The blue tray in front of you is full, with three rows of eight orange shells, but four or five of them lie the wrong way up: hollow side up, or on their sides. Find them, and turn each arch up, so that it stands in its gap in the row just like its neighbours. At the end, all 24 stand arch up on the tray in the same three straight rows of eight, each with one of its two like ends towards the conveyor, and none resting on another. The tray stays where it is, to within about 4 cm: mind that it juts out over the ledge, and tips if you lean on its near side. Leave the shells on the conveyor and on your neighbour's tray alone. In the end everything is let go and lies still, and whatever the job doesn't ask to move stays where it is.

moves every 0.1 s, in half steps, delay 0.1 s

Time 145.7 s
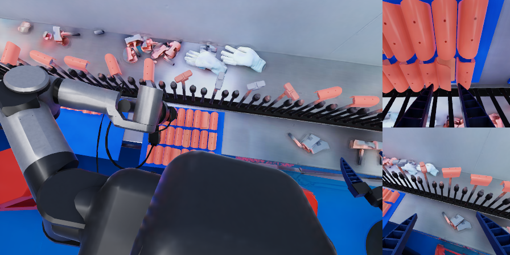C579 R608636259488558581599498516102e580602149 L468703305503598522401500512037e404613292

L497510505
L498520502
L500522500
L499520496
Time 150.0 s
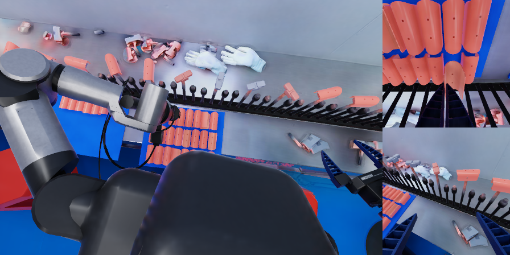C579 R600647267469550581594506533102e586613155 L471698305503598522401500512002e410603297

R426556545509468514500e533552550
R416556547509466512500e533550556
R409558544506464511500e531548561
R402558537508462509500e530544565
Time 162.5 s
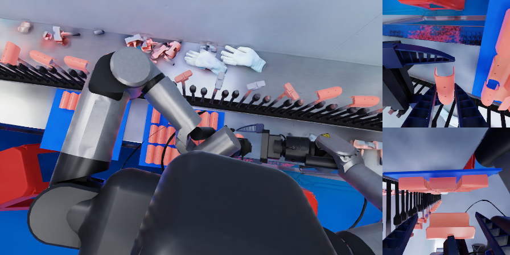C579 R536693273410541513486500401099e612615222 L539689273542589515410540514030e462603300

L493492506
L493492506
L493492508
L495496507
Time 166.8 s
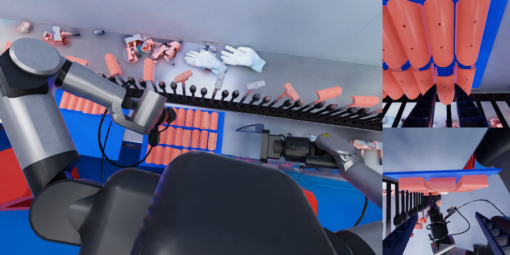C579 R536693273410541513486500401099e612614224 L466707305502598522401500512030e415597299

L500506502
L503504503
L503502503502502498514e484522491
Le484520491
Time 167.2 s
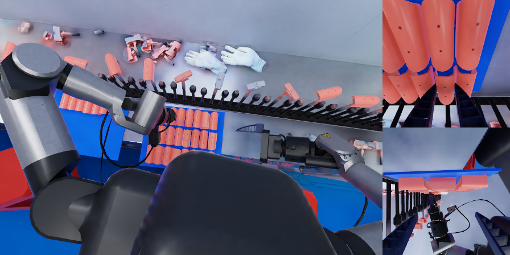C579 R536693273410541513486500401099e612614224 L466709305503597522401500512032e413601299

hold
L502500500500500500492
L502498502500500500491
L500500500500500500494
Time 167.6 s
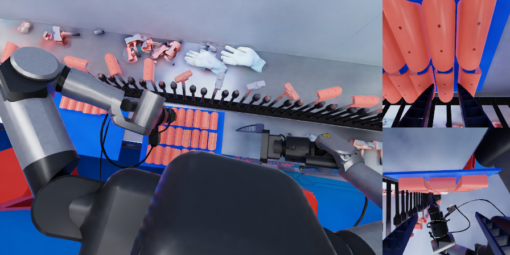C579 R536693273410541513486500401099e612614224 L466709305503597522401501512038e411603298

hold
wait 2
L500488500
L500476500
L502468502
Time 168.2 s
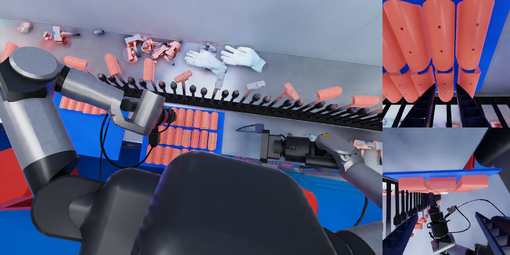C579 R536693273410541513486500401099e612614224 L466708305503598522401501512035e411602298

L500468502e482498492
L500468502502500500493e479500490
L500472500500498500493
L502482500
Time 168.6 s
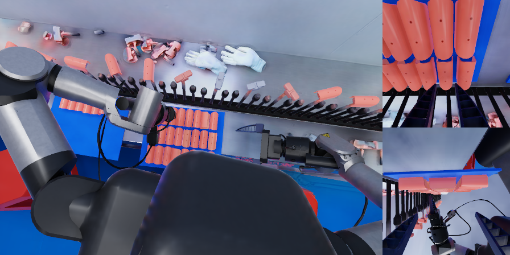C579 R536693273410541513486500401099e612614224 L466702305503597523401500512030e408600296

L500492502
hold
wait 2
L504504483494500499500e504506501
L521514438480498502500e520522508
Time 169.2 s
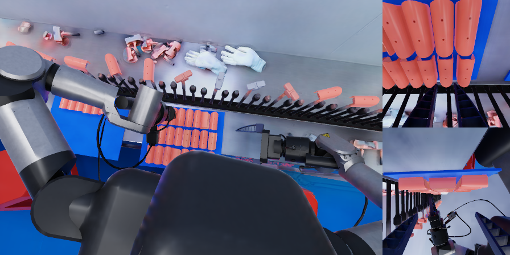C579 R536693273410541513486500401099e612614224 L467700305503598522401500512028e409600297

L542522381460498504500e540546516
L553518339448500505500e553560517
L551502329446502505500e554564511
L545488347452502504500e546558506
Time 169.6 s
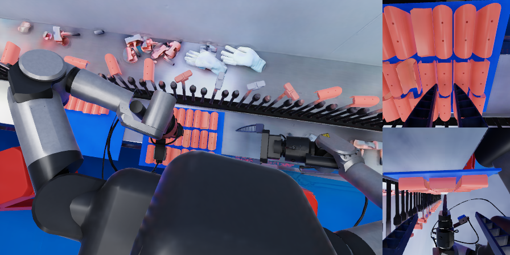C579 R536693273410541513486500401099e612614224 L474703279499600493401500511028e416608299

L530486400468502503500e531538502
L514494458486500501500e512516499
L504500491
hold
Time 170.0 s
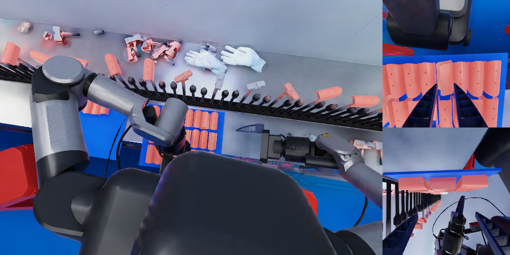C579 R536693273410541513486500401099e612614224 L478701262497597474401500512028e421615300

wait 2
L502504498
L503510497
L502514500
L500516498e509492504
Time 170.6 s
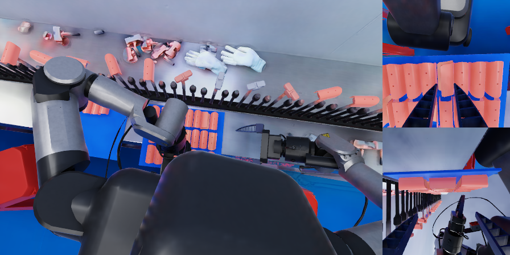C579 R536693273410541513486500401099e612614224 L479702262497597474401500511028e422616299

L500520498e509492504
L498522500
L498522500
L498520498
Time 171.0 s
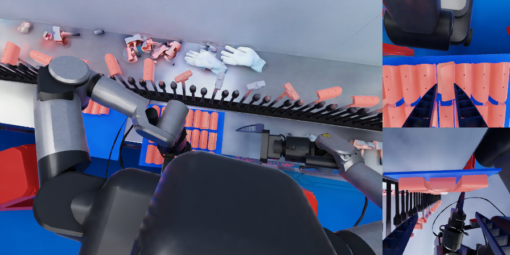C579 R536693273410541513486500401099e612614224 L479706262497597474401500511028e423616300

L498512498
L498508498
L498504500500500500494
L496500499500500500494
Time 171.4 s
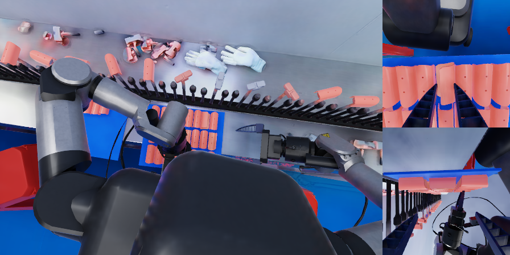C579 R536693273410541513486500401099e612614224 L479708262497597474401500511027e423617300

L494498499500500500490e501486504
L494496501500500500493e501486504
L495496503502500500490
L494498501500500500492
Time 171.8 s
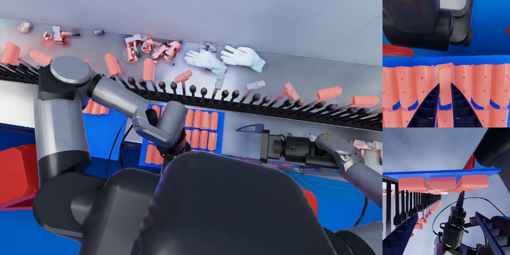C579 R536693273410541513486500401099e612614224 L479708262497597474401500511017e423615300

L490502502500500500492
L486506503500500502494
L484508501
L486506501
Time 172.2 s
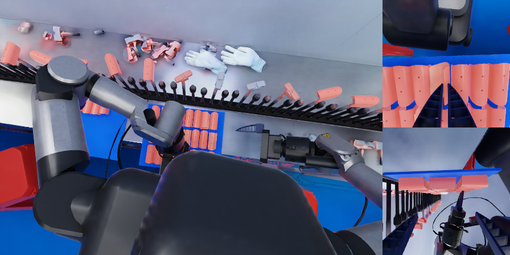C579 R536693273410541513486500401099e612614224 L477708262497597474401500511007e422615300

L492504500500500500495
L496502501500500500495
hold
hold
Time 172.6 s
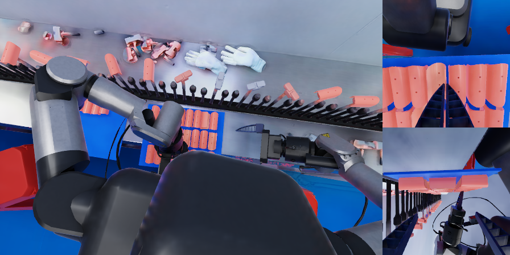C579 R536693273410541513486500401099e612614224 L476708262497597474401500512002e421615299

hold
L498490500500498500504
L498478500
L502470502
L503472503
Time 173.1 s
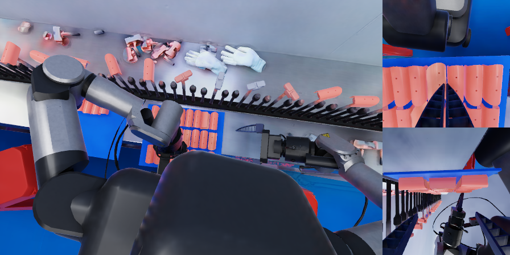C579 R536693273410541513486500401099e612614224 L475706262497596474401500511002e420613300

L502472502
L500472502
L501472504
L501472504
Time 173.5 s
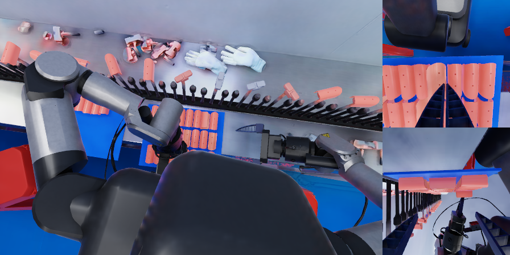C579 R536693273410541513486500401099e612614224 L476701262497596474401500511002e420610300

L502482502e505478503
L502492502e505486503
hold
hold
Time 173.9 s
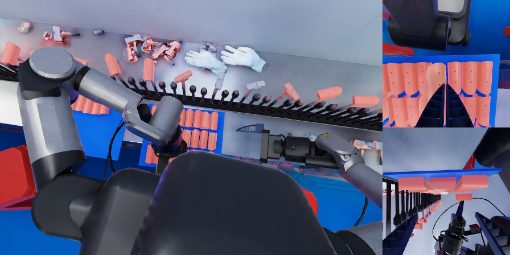C579 R536693273410541513486500401099e612614224 L476698262497597474401500511002e420607301

hold
L521502504499502494500e507502503
L580508511493504479500e524512505
L652508523487504460500e545524509
L701500539488502445500e559530508
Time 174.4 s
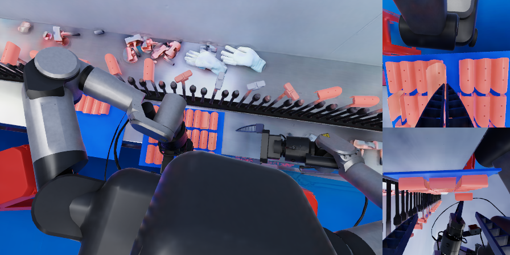C579 R536693273410541513486500401099e612614224 L487699264507595470401511513002e423609301

L710490555493500440500e560532505
L682482557499498447500e553528501
L617484542501496467500e537520500
L549492518501498487500e516510499
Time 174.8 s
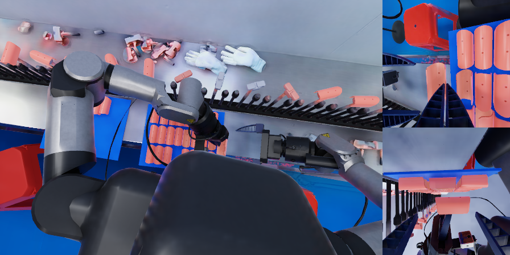C579 R536693273410541513486500401099e612614224 L524697274541585467413547513002e433614302

L513498503
hold
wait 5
L510496498500500500490
L520492498498500502499
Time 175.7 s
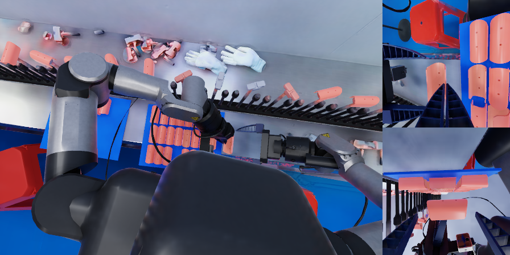C579 R536693273410541513486500401099e612614224 L528696275544584467414550512002e436615302

L528488498
L530486498499500504499
L518492498
R500500500500500500492 L518490500
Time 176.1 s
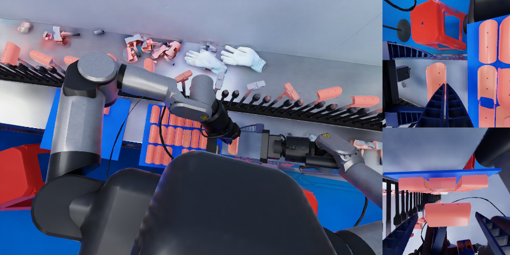C579 R536693273410541513486500401099e612614224 L533694274542584467413548512002e441615302

R500500500500500500492 L520490500
R500500500500500500495 L518490496
R500500500500500500493 L510494498500500502499
R500500500500500500494 L508496500
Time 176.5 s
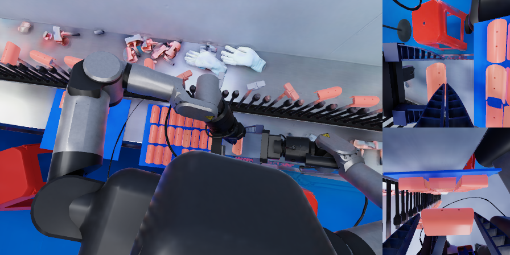C579 R536693273410541513486500401091e612614224 L536693274541585467413547512002e444614302

R500500500500500500478 L508496500
R500500500500500500481 L504498499
R500500500500500500489
R500500500500500500493
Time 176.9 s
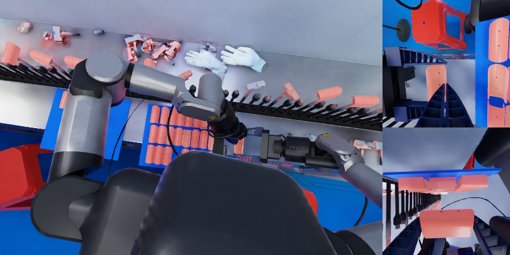C579 R536693273410541513486500401075e612614224 L537693274541585467412547512002e446614302

R500500500500500500493
R500500500500500500493
L500498500500500500514
L500498500500500500511
L494488499500500500508
L490480500
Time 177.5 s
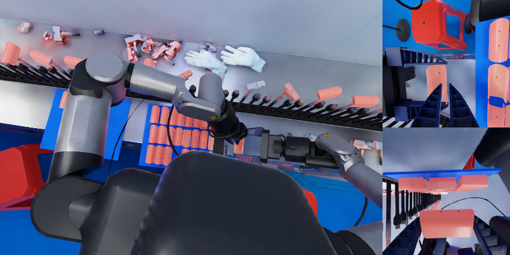C579 R536693273410541513486500401075e612614224 L537692274541585467412547512012e446613302

L491474506500500502532
L495474505501500504532
L499474504503498503520
L499474504503498503500
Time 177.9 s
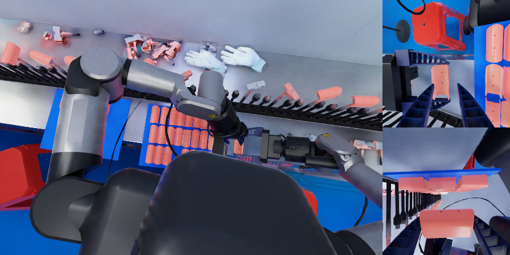C579 R536693273410541513486500401075e612614224 L536687273539586467412545512042e445610303

L497474505503500503500
L497474505503500503500
L497484505
L499486504503500503500
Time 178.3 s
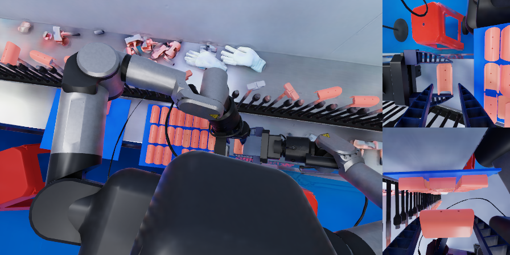C579 R536693273410541513486500401075e612614224 L536682274538587468411543512044e446606303

L497484503
L500482502501500504500
R500500500542480495490 L496486501
R500500500581462489490 L497488505
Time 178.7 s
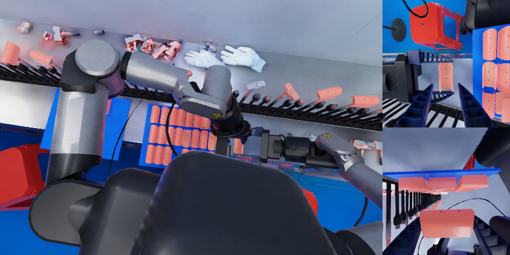C579 R536693273410541513489506401075e612615223 L536680274535588469410541513044e447604303

R498498502594458488490 L495490503
R498498500594458488490 L493490506
R498500500552478495490 L495492503
R498498500552478495490 L495492505
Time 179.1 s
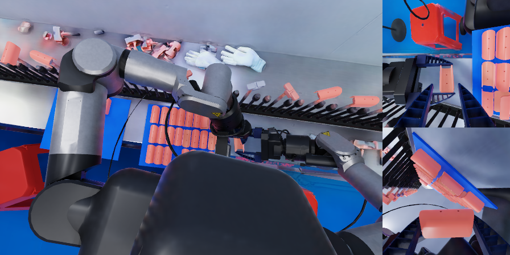C579 R536693273410541513518563424075e612617222 L535678274535588468409541513044e447603303

R498500498578466489490 L495492503
R498498500552476493490 L497494505
R496498501554474495490 L497496505
R498498500584462490490 L497494505
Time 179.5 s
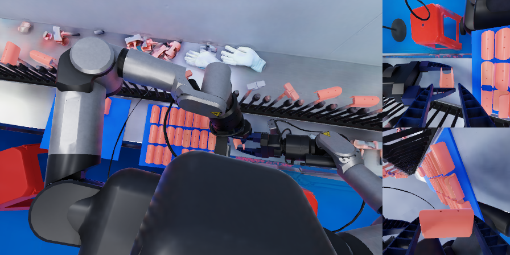C579 R536693273410541513534586463075e611618220 L535676274535588468409540513044e446602304

R498498500594458488490 L497496505
R496498493592458488490 L500500508
R496496499582462491490 L499506506
R498498498574468490490 L501508506
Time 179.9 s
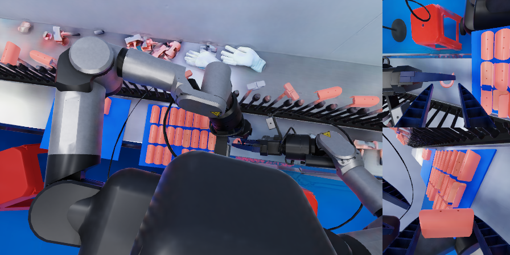C579 R537693273410541513543584535075e611621217 L534676274535588468409540513044e446602304

R496498501560474493490 L500508502
R498500498560474491490 L502508500
R498498500568470492490 L502510500
R498498500560472493504 L502510500
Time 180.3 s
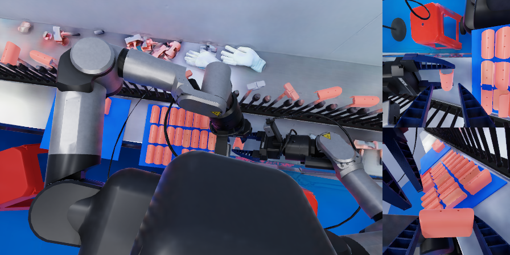C579 R537693274410541513535552578075e611622214 L535677274535588469409540513044e446602304

R498498498560472493490 L502508500
R498498498566470492493 L504508499
R498498498558474492493 L502508500
R498498498530488496493 L500506498
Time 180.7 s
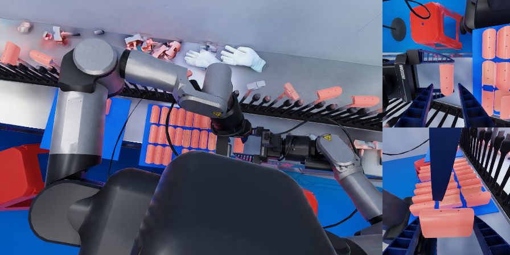C579 R537693274410541512517508598075e610625211 L535678274535588469409540512044e447603303

R498498498508498500490 L500504500
hold
hold
hold
